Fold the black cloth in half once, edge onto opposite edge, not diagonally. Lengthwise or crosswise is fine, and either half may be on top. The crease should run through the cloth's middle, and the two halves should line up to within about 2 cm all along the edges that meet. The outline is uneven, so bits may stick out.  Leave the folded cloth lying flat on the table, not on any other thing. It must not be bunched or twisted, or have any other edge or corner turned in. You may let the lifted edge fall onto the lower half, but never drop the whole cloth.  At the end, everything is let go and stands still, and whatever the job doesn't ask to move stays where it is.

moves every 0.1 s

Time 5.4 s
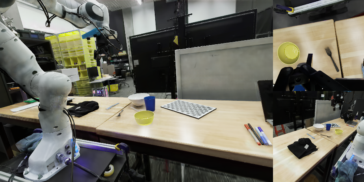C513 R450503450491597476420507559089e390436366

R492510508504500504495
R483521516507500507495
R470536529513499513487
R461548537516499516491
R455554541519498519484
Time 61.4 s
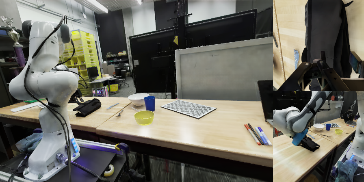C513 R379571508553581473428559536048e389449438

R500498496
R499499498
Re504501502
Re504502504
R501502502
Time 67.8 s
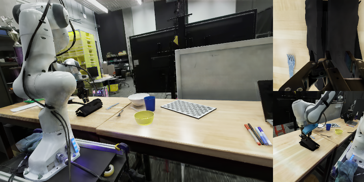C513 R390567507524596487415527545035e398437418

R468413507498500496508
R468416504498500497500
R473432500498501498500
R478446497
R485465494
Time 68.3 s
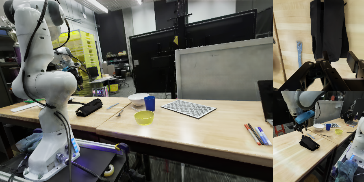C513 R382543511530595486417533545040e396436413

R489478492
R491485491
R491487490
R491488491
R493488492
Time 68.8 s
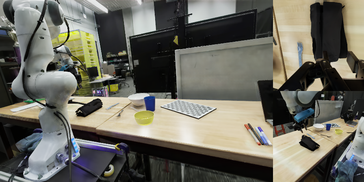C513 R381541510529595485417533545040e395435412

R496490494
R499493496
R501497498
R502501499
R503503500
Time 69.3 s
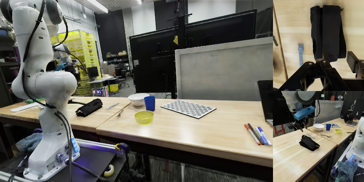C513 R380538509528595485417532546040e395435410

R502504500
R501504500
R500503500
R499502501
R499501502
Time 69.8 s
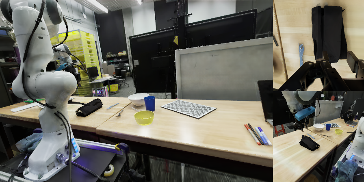C513 R380539509528595484417532545040e395435410

R499501502
R499501502
R508509498503500504494
R517518495505500509494
R531529487509500515485
R544535480512500519490
R548537475513500521482
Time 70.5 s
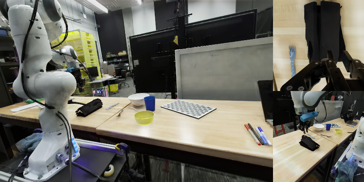C513 R385547509514598490413517546024e397434406

R548537472514500520490
R540537474513500519484
R534537476513500517492
R524534482510500514490
R518532486508500511500
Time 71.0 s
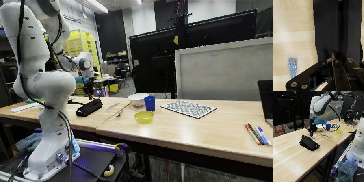C513 R402564501486599506414485548004e401432399

R510527491506499508495
R505525496505499507500
R499522501503499504500
R494519504502499502500
R490516507500499499500
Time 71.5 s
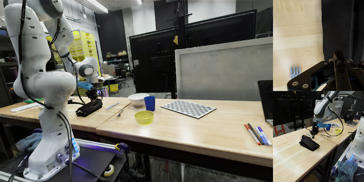C513 R405571498479597511415476547001e402433402

R486514508498499497500
R485513509497499495500
R485512511497500494500
R486510512497500493500
R486510512496500493500
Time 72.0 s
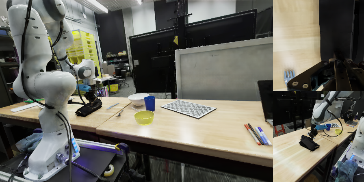C513 R401575500484598509413482546001e402434407

R489509510497500495500
R492508508497501497500
R494507506
R496506505
R496505505
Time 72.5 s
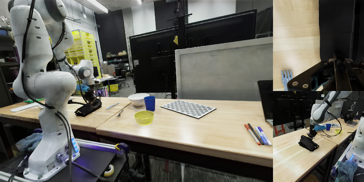C513 R400576501486599508413484547001e401434408

R496505505
R496505504
R497504503
R499503501
R501502499
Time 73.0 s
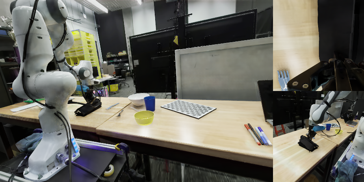C513 R398577502488599507413486547001e401435411

R501501498
R501500498
hold
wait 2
R499502499500499499500
R497505500499499498500
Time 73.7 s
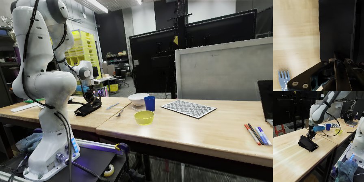C513 R399577502488599506413487547001e401435411

R496508501
R496510501499500497500
R496510502
R495511502
R495510502
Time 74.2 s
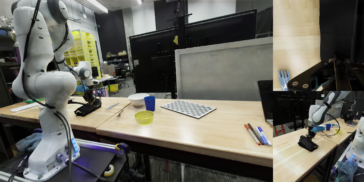C513 R398578502491599505412490547001e401435412

R496510501
R496510501
R496510501
R496510501
R496509501
R496509501
R496509501
R496509501
R496509501
R496509501
R496509501
R496509501
R497497500
R498485499499500499500
R494466500496500494514
R490448500494501490514
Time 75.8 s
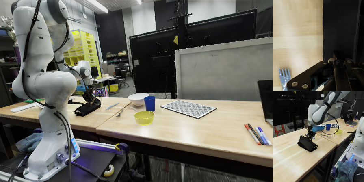C513 R398576503494600502412494547008e401435411

R479431505493501485526
R470420510492501481516
R460419514491501480524
R455422518491501479516
R460437519492501483510
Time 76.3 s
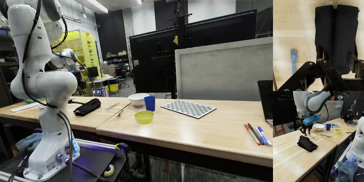C513 R385550506519598490414521546039e397434406

R466451519493501487500
R478470516495501492500
R486482513496501495500
R493491508497501497500
R495494504
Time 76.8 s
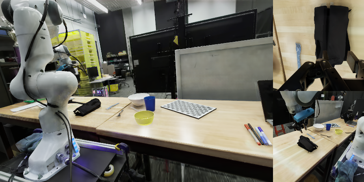C513 R378540510528595485417532545041e395435412

R496494502
R496493500
R496493499
R496493499
R497494499
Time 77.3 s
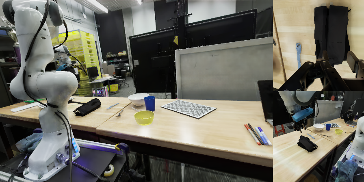C513 R378540511529594485417533545041e394436413

R499496499
R500498499
hold
hold
hold
hold
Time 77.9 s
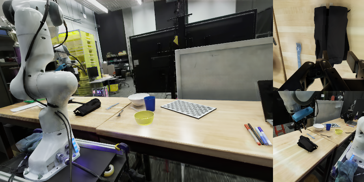C513 R377539511529594485417533545041e394436413

hold
hold
hold
hold
hold
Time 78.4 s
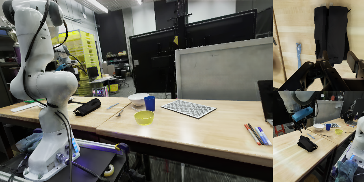C513 R377539511529594484417533545041e394436413

hold
hold
hold
hold
hold
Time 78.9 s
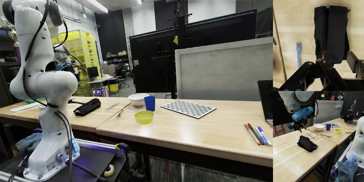C513 R377539511529594485417533545041e394436413

hold
hold
hold
hold
hold
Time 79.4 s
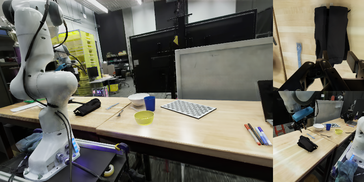C513 R377539511529594485417533545041e394436413

done
